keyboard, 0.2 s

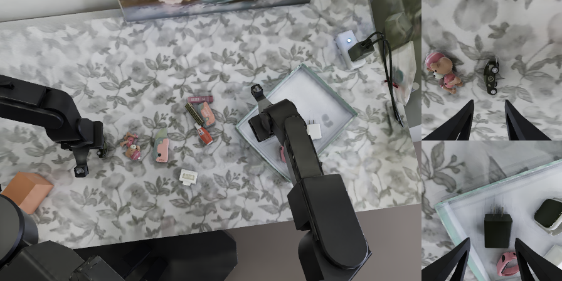R 159 888 194, -2 100 5, 90 0 43, 58. L -325 857 147, 0 100 0, -100 0 -8, 39. Camera 947, 0 99 17, 100 0 0

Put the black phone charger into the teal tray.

R> r24
